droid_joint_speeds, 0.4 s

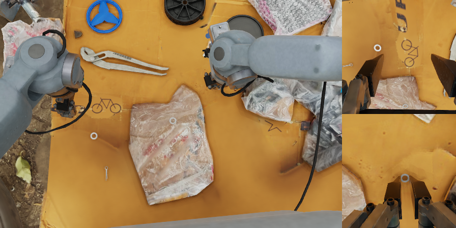R joints -4 65 -86 72 129 -24 40, 384 -124 11, 0 0 -100, 16 -99 0, 11. L joints 42 -45 19 -98 -139 -25 -78, 362 223 132, 0 0 -100, 96 -27 0, 61. Camera 120 28 1193, 17 -2 -99, -10 -99 0

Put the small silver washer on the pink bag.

[0.08, 0.01, -0.10, 0.06, 0.10, 0.06, 0.02, 0.96, 0.00, 0.00, 0.00, 0.00, 0.00, 0.00, 0.00, 0.39]
